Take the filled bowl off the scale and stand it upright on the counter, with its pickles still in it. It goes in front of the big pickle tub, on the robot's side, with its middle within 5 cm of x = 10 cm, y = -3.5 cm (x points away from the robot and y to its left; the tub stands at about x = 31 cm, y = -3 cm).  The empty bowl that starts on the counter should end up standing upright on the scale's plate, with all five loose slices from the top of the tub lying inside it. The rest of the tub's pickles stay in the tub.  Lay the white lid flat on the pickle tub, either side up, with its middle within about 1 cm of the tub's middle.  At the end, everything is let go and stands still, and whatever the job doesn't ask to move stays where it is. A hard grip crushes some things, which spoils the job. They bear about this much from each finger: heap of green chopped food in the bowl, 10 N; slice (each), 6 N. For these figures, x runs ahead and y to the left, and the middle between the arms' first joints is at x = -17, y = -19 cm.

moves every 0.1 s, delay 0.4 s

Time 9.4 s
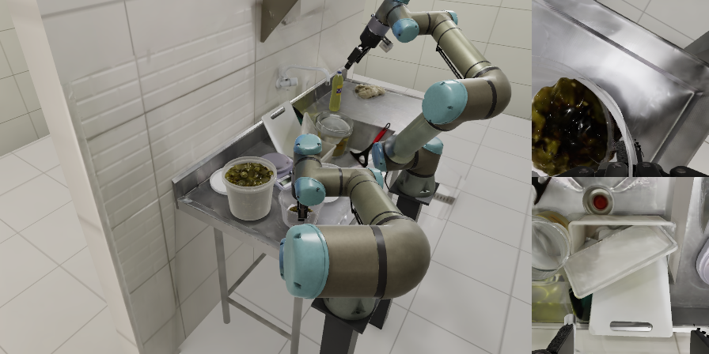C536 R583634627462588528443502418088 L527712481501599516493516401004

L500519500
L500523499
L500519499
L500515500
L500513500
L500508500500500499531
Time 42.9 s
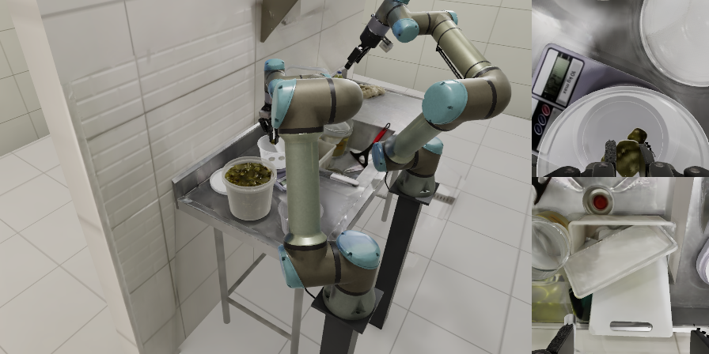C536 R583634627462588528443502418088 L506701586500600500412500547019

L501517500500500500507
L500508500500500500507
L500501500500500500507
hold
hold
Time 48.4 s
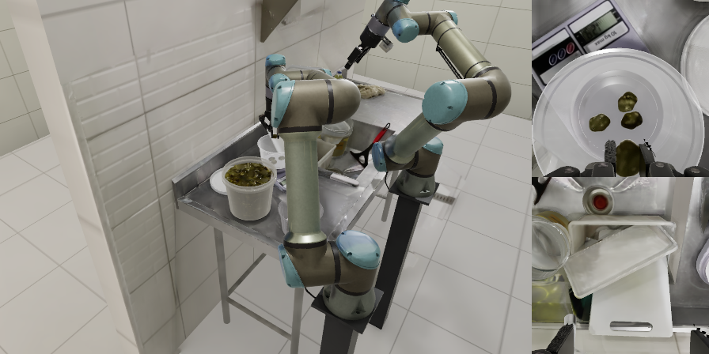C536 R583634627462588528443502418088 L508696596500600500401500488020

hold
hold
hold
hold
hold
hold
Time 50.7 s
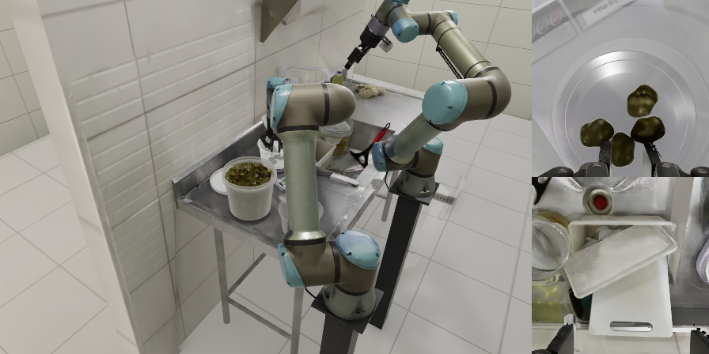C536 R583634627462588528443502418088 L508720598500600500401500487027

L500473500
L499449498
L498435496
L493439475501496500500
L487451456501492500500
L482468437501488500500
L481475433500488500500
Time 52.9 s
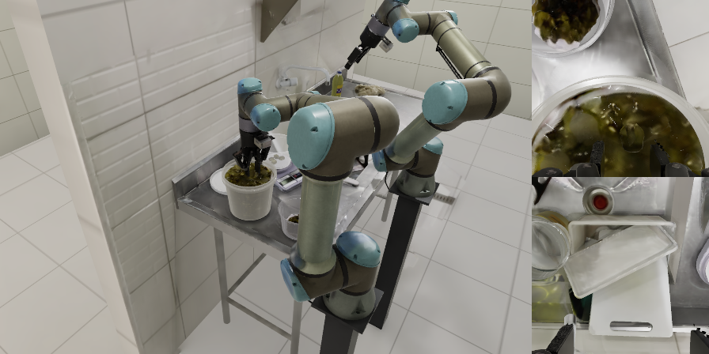C536 R583634627462588528443502418088 L486690517500600500419500442038

L500522498
L500525499
L500520500
L500511500500500500482
L500505499500500500482
L500501499500500500483
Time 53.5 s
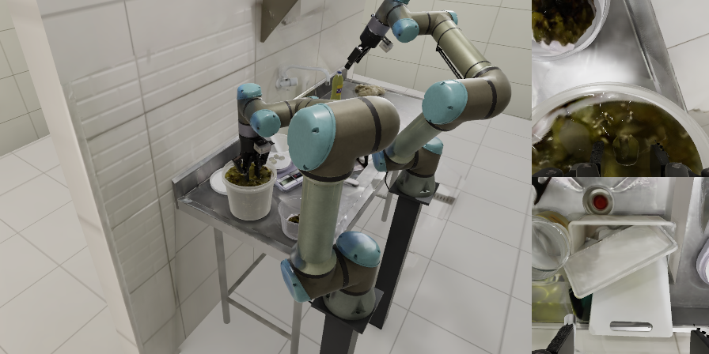C536 R583634627462588528443502418088 L486695517500600500419500442038

hold
hold
hold
hold
L500487500
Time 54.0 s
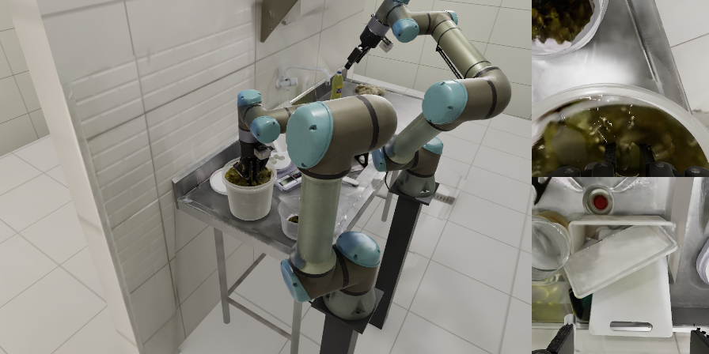C536 R583634627462588528443502418088 L486698517500600500419500442020

L500474500
L504466513
L509468524500498500500
L518481546500497500500
L523493559500496500500
L526501568500497500500
L526500568500496500500
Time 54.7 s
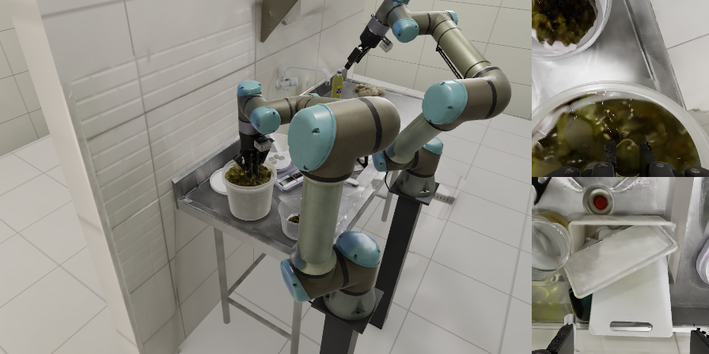C536 R583634627462588528443502418088 L487688520500600500419500441020

L526505568500496500500
L526509568500496500500
L526515567500497500500
L526518566500497500500
L525521563500497500500
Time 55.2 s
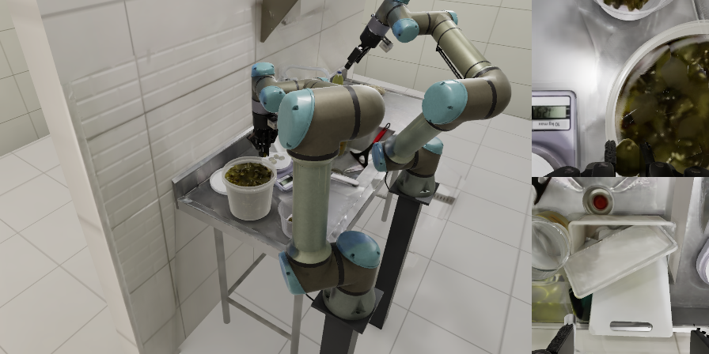C536 R583634627462588528443502418088 L498686549500600500423500436020

L523520560500496500500
L518515546500497500500
L514511533
L507506515
L503504507
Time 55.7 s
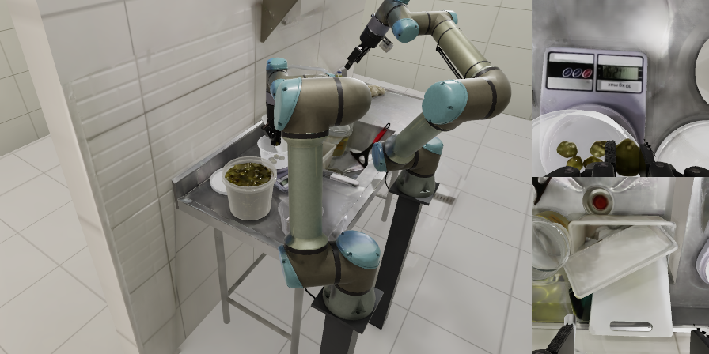C536 R583634627462588528443502418088 L509694579500600501427500432020

hold
hold
hold
hold
hold
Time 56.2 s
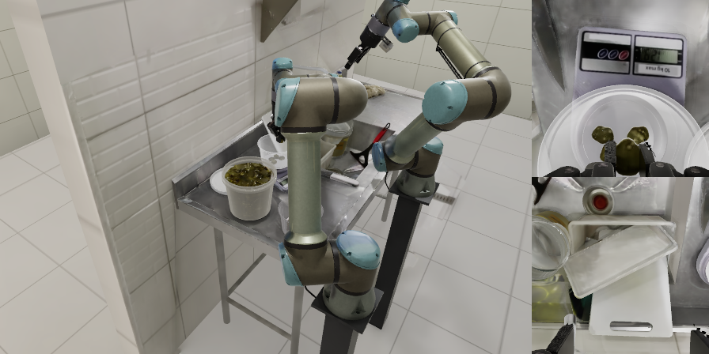C536 R583634627462588528443502418088 L513697587500600501428500431020

hold
hold
hold
hold
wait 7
L503514499494500495512
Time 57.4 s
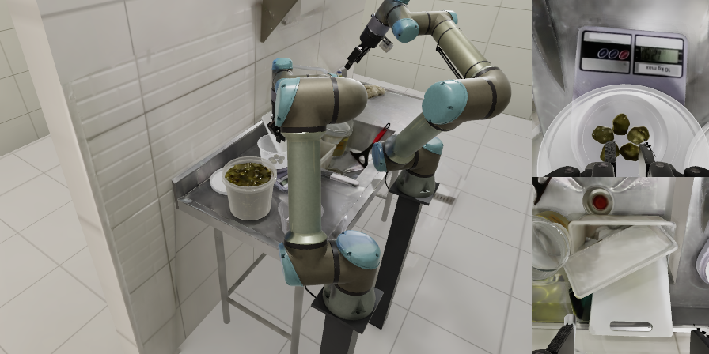C536 R583634627462588528443502418088 L513697587500600501428500431020

L506529497488501489512
L507541497486501487511
L506543497488501488500
L504538498494500494500
L501533499497500497500
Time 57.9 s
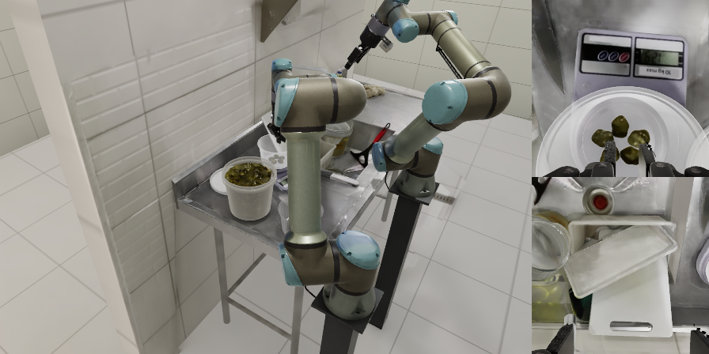C536 R583634627462588528443502418088 L514701587506600494427500431031

L500518499
L500509500
hold
hold
hold
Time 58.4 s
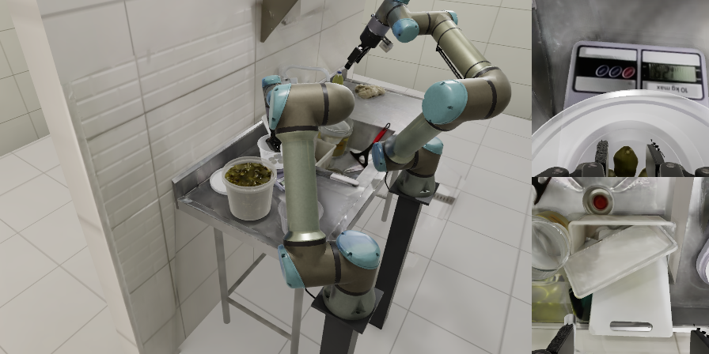C536 R583634627462588528443502418088 L515717586515597483427500432032

L500507499
L500515499
L500517499
L500513500
L500507500501500500488
L500504499501500500488
L500501499500500500488
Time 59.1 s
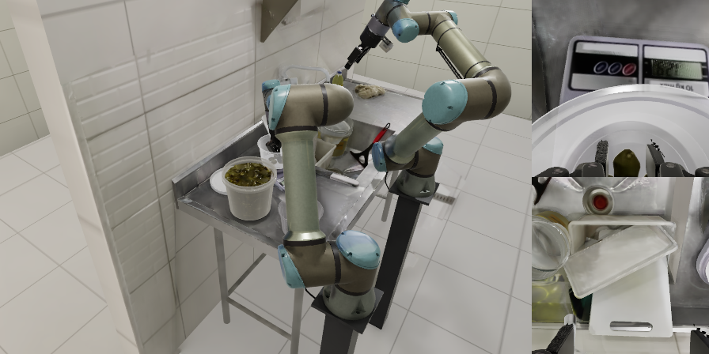C536 R583634627462588528443502418088 L515721586516597483427500432032

hold
hold
hold
hold
L500492500
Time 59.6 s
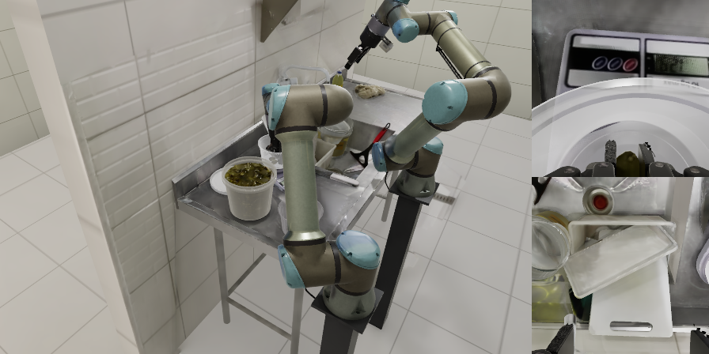C536 R583634627462588528443502418088 L515723586516597483427500432019

L500484500
L500479501
L500479501
L500486501
L500492500
L500497500
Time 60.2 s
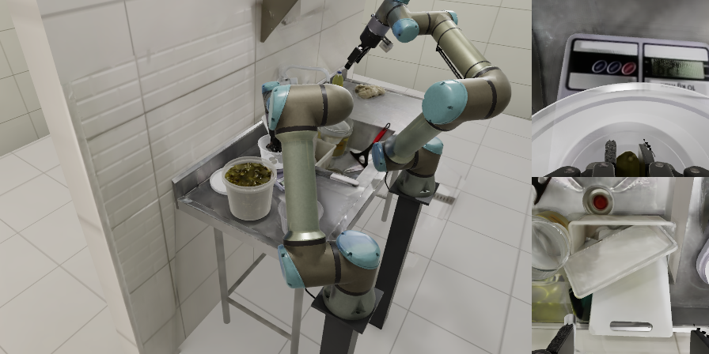C536 R583634627462588528443502418088 L515719586516597483427500432019

L500498500
L500498501
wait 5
L500509500
L500518500
L500521499
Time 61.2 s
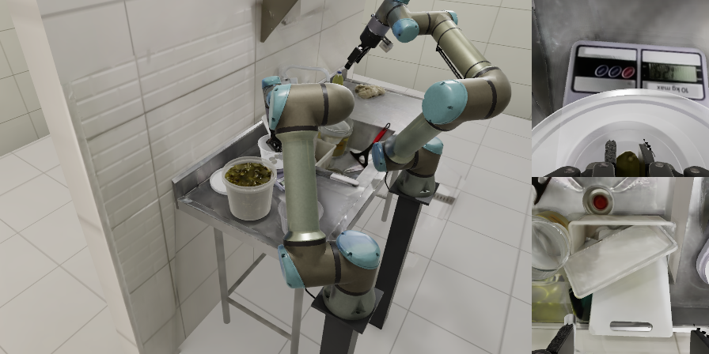C536 R583634627462588528443502418088 L515716586516597483427500432019

L500518499
L500511499500500500509
L500507499500500500509
L500504499499500500508
L500502499
L500502500
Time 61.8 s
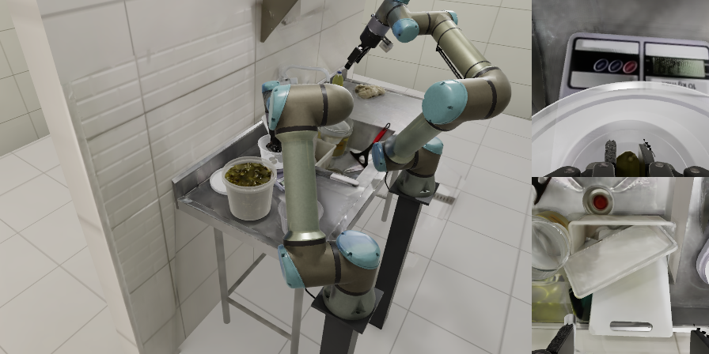C536 R583634627462588528443502418088 L515722586515597484427500432019

L500502499
hold
hold
hold
hold
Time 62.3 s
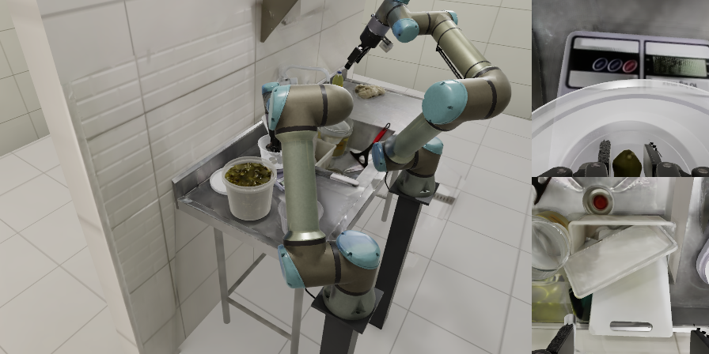C536 R583634627462588528443502418088 L515722586516597483427500432028

L500488500
L500475500
L500452501
L500438501
L485436502502498501500
L470443503503495502500
L447466505504491504500
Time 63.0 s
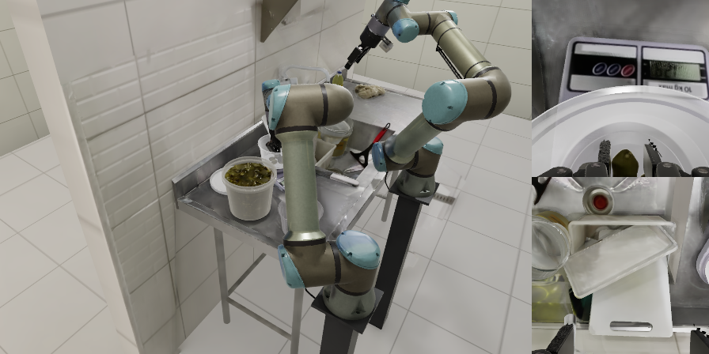C536 R583634627462588528443502418088 L515716586516597482427499432028

L436485506504489506500
L427500506504487506500
L429502505504487506500
L441521504505486506507
L454540504505486507507
